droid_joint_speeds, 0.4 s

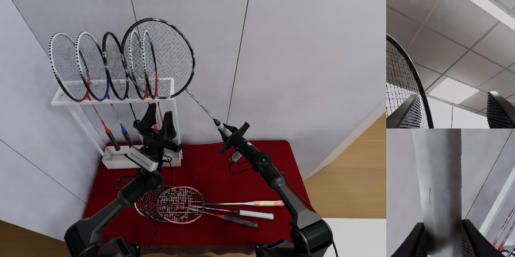R joints 18 82 -69 82 11 66, 428 -117 427, 84 52 -16, -53 71 -47, 23. L joints -48 79 -84 -10 -54 16, 244 94 735, 41 -23 88, -59 -81 6, 49. Camera -120 1 1124, 62 1 -78, 0 -100 -2

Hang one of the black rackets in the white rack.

[0.08, 0.03, -0.09, 0.38, 0.48, 0.00, 1.00, 0.00, 0.00, 0.00, 0.00, 0.00, 0.00, 0.50]
